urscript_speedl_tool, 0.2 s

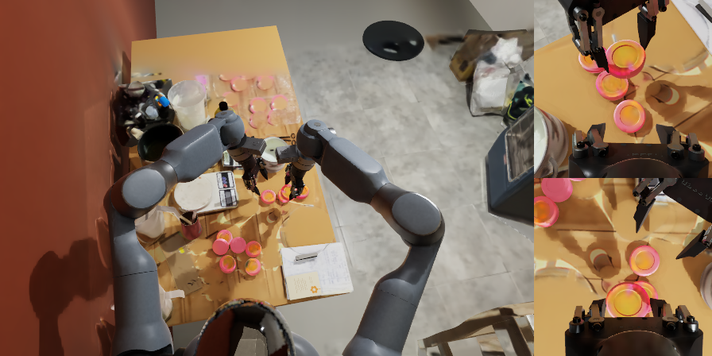R 81 1057 551, -17 98 -4, -20 1 98, 57. L -9 1070 578, 33 93 -13, -38 0 -92, 67. Camera 1146, 0 87 50, 100 -1 0

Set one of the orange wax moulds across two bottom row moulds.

speedl(in_tool([-0.111, 0.088, 0.039, -0.08, 0.00, 0.26]), a=5) # right
rq_move(151) # right
speedl(in_tool([0.000, 0.000, 0.000, 0.00, 0.00, 0.00]), a=5) # left
rq_move(88) # left
